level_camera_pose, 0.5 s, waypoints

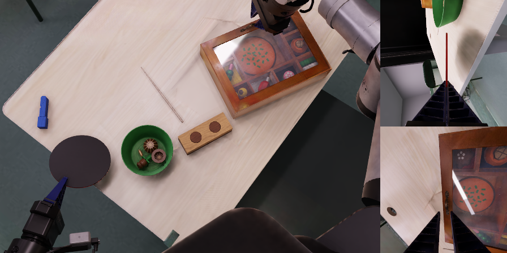R 156 1002 540, -12 97 23, 40 26 -88, 20. L -277 1037 161, 31 33 89, -10 94 -31, 3. Camera 1105, 0 96 27, 100 0 0
R539751385488597523540526412020 L431759290531533589490594469003

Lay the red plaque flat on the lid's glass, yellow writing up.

R521748369466594500508503400030 L431756292531529591493596472000
